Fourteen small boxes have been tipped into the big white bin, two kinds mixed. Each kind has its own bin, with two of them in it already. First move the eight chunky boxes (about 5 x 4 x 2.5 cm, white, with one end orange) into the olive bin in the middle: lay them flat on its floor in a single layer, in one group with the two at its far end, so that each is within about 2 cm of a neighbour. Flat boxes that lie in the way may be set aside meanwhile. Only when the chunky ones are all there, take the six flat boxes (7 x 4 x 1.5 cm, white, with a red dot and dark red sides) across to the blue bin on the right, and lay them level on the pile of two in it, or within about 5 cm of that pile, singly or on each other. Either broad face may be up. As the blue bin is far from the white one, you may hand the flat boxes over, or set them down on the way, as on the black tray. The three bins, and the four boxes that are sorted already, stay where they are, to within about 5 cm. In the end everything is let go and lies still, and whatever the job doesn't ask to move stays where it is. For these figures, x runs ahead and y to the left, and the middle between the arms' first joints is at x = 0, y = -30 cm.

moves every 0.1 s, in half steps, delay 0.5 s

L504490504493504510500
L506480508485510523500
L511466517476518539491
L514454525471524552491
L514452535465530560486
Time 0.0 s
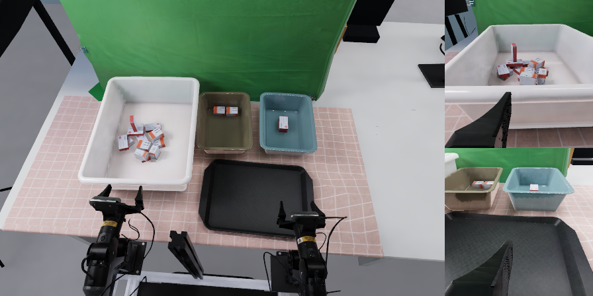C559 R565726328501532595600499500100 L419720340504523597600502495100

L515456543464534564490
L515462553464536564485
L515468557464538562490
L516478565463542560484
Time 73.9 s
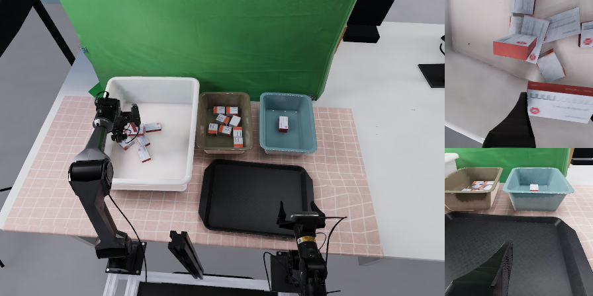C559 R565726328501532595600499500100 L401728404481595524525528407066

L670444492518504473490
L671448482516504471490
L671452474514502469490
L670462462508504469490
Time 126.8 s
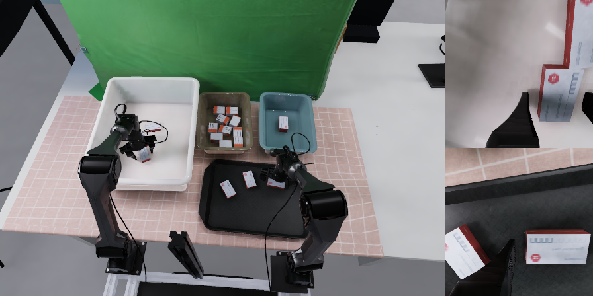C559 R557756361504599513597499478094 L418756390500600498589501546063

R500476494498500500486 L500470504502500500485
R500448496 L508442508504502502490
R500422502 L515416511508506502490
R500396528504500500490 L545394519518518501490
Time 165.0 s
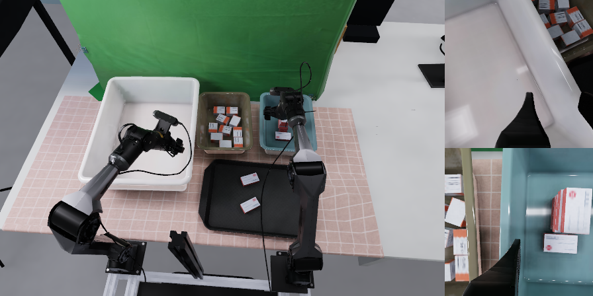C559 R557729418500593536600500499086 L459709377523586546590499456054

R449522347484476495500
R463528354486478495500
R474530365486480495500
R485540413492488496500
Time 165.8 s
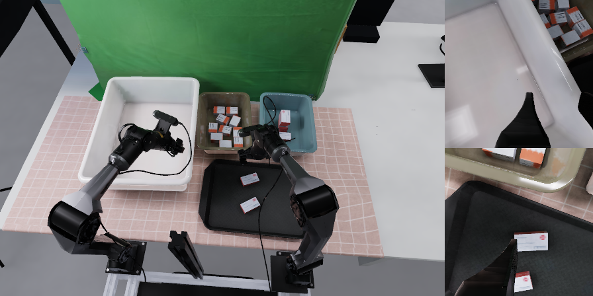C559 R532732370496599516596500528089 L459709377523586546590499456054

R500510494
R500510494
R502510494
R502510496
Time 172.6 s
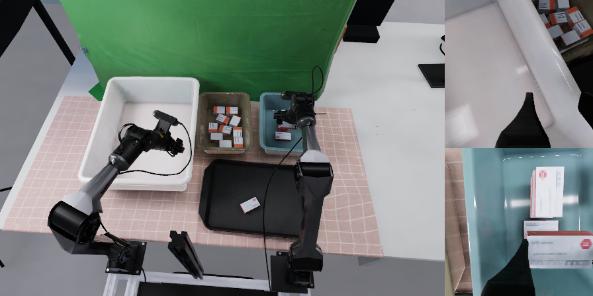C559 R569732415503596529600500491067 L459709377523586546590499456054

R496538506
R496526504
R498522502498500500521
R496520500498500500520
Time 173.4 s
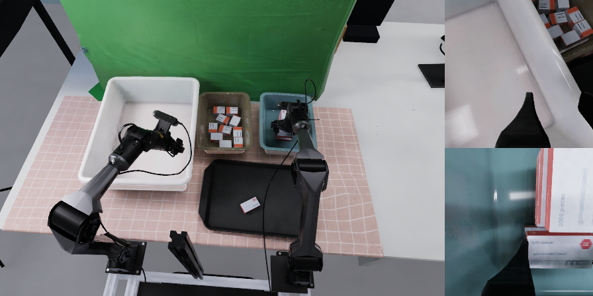C559 R570749416503597523600499491069 L459709377523586546590499456054

R489448489500498500500
R481418483
R452390469506490500500
R429374454512486499500
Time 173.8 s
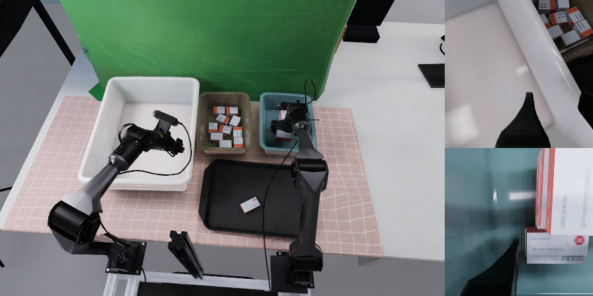C559 R570750416503597523600499491085 L459709377523586546590499456054

R401392426510480501505
R388418404504476502505
R387454384498474500500
R390478374494474500500
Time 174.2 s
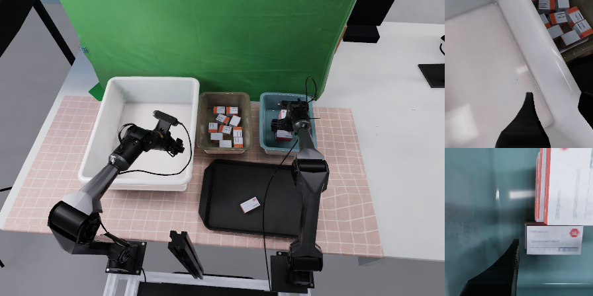C559 R569745414502597522600499492085 L459709377523586546590499456054

R402496364492472498500
R415506357490472499500
R431510350490472497500
R445512345492474496500
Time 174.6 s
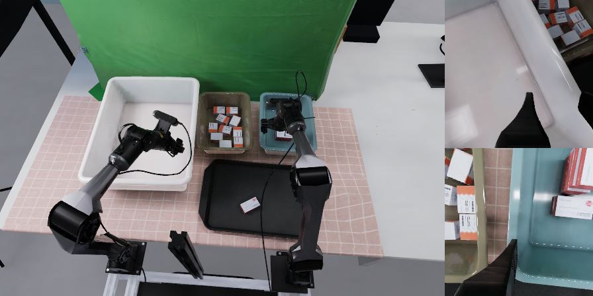C559 R553729402499597525600500504089 L459709377523586546590499456054

R463512340494472496500
R475514339496472496500
R491518350498472498500
R504522362500474498500
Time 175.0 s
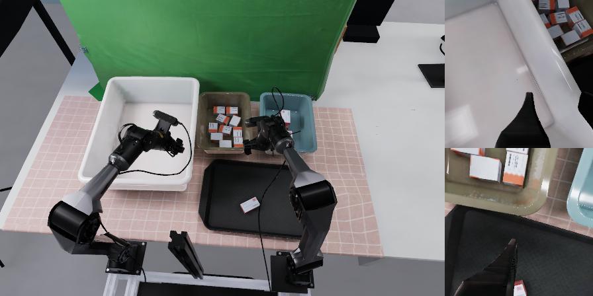C559 R536729378495598518598501522090 L459709377523586546590499456054

R507534411502482498500
R505544456504492498500
R501530488
R502512500
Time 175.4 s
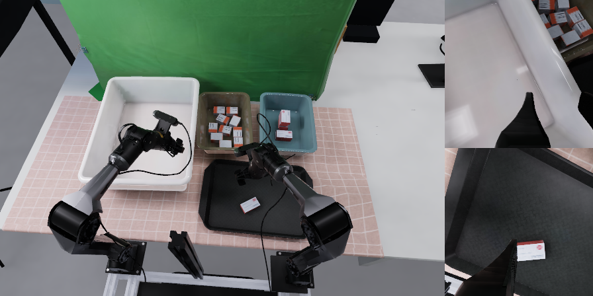C559 R529732350494599511593501537090 L459709377523586546590499456054

hold
hold
hold
hold
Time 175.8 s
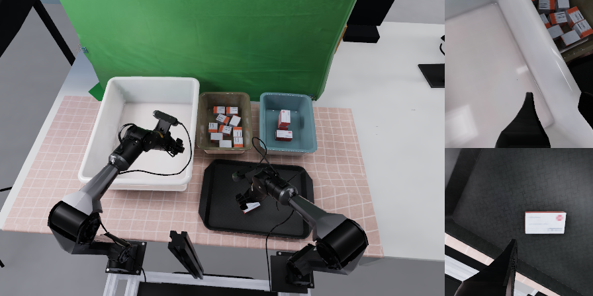C559 R529738335494599509589501546090 L459709377523586546590499456054

hold
hold
hold
hold
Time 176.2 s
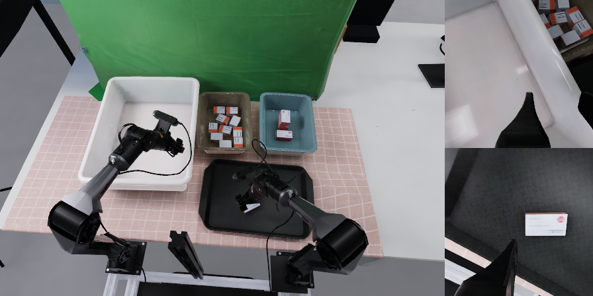C559 R529739335494599511589501546090 L459709377523586546590499456054

hold
hold
R498520504
R494538506
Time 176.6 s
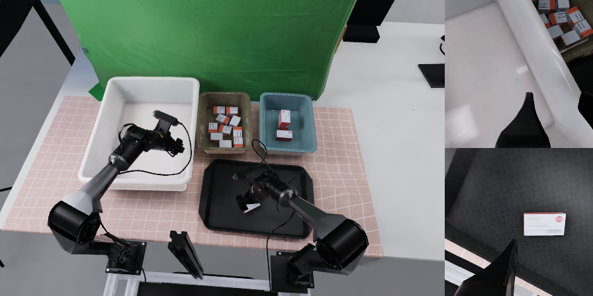C559 R530738335495599511589500546090 L459709377523586546590499456054

R494564508
R494582508
R496580506
R496570506
R498552504
R500540502
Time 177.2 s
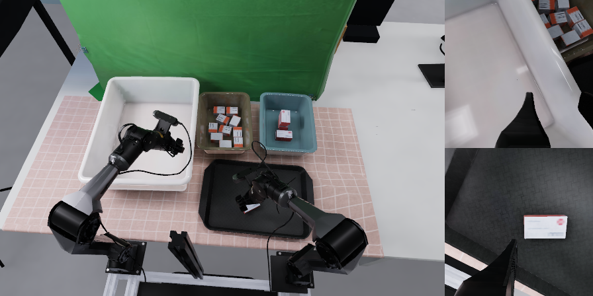C559 R529741336494599512589500546090 L459709377523586546590499456054

R502526500498500500462
R502518500496500500462
R502514498496500498476
R502512498496500498486
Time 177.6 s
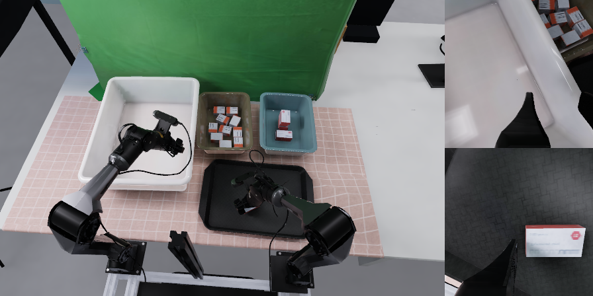C559 R529754336494599512589500546090 L459709377523586546590499456054

R502496498496500498486
R502480498496502498486
R502452506
R499428516498504500490
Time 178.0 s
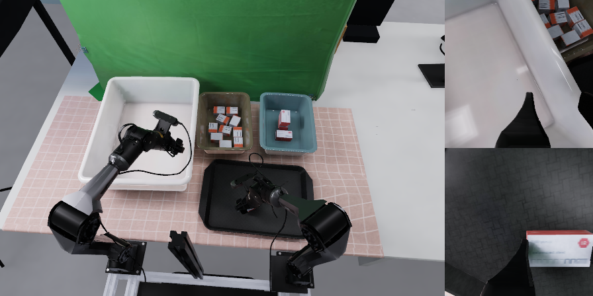C559 R528756337493599513589500546067 L459709377523586546590499456054

R497418556500512502490
R497418590502516504490
R505422620504522504490
R512430634502524504490
R528444641502526502490
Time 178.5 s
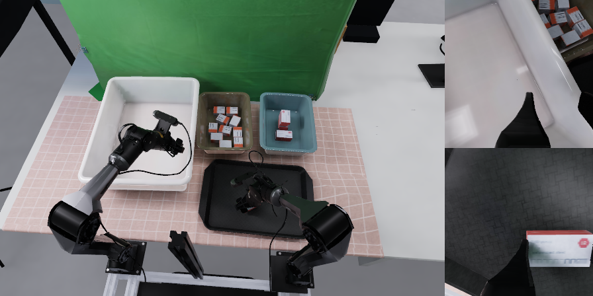C559 R528750338494599513589499546067 L459709377523586546590499456054

R541452644502526502490
R558470643502528502490
R570482640502528504490
R584490633504528504490
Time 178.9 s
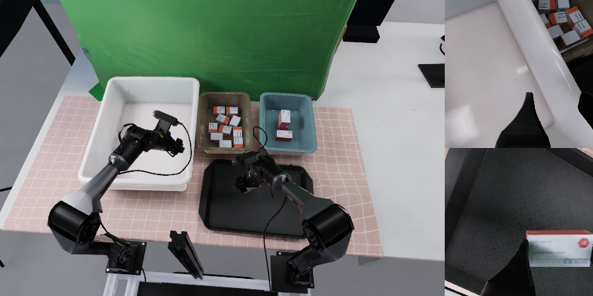C559 R528736357494598519594499535067 L459709377523586546590499456054

R594492629504526504490
R607488618504526502490
R617486609504526502490
R619488589504524502490
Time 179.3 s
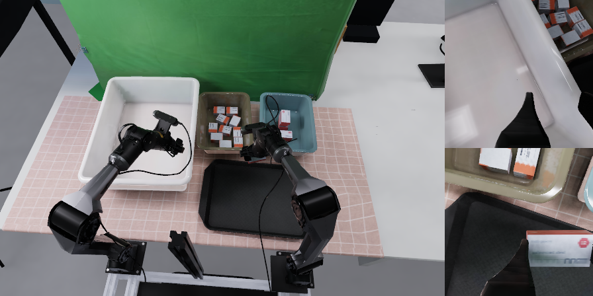C559 R537729382496597524598499519066 L459709377523586546590499456054

R616492573504522502490
R577516546498512502490
R539536524492506502490
R510534507490500503490
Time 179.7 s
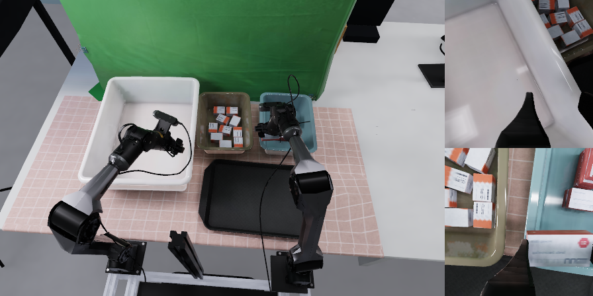C559 R554727404500596529600499503067 L459709377523586546590499456054

R498522500494498504490
R496506500
R494502500
hold
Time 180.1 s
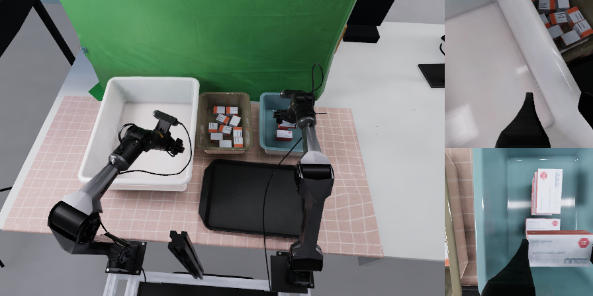C559 R569727413504595531600499492067 L459709377523586546590499456054

hold
hold
hold
hold
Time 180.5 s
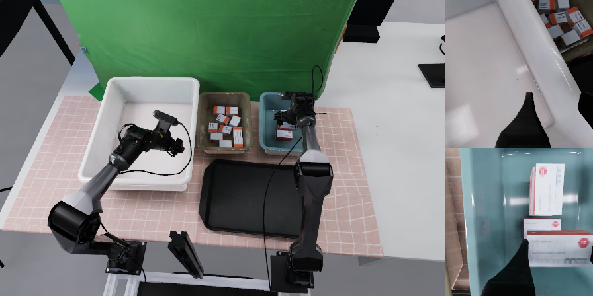C559 R570731414503596528600499492067 L459709377523586546590499456054

hold
hold
hold
hold
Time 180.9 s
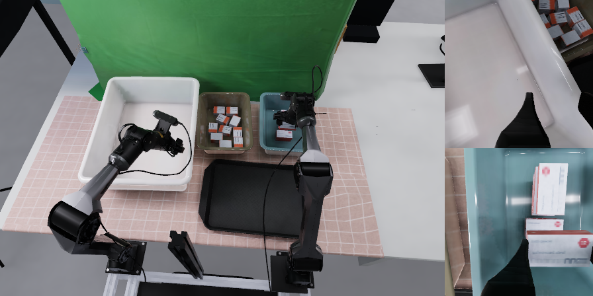C559 R569731414502596528600500493067 L459709377523586546590499456054

hold
R500518502498502498490
R500534504496504496490
R500554508494506496490
R499568510492504496490
R499566510494502496490
R499558510
R498540508
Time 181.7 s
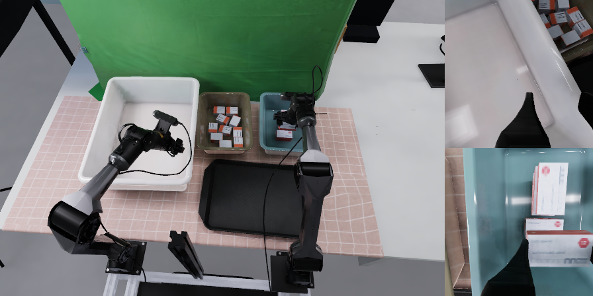C559 R569732414502596527600500493067 L459709377523586546590499456054

R498530506
R498518504
R498510504
R500506502
